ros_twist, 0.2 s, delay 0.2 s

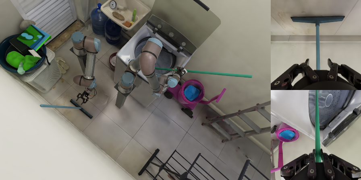R 458 -628 1035, 86 -2 -51, 37 72 59, 23. L -377 72 332, -91 0 -41, 0 -100 1, 74. Camera -504 -521 2448, 33 7 -94, 63 -76 16

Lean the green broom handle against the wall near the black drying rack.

right_twist: {linear: {x: 0.014, y: -0.016, z: 0.113}, angular: {x: -0.04, y: -0.04, z: 0.17}}
right_gripper: {position: 0.000}
left_twist: {linear: {x: 0.000, y: 0.000, z: 0.000}, angular: {x: 0.00, y: 0.00, z: 0.00}}
left_gripper: {position: 0.074}
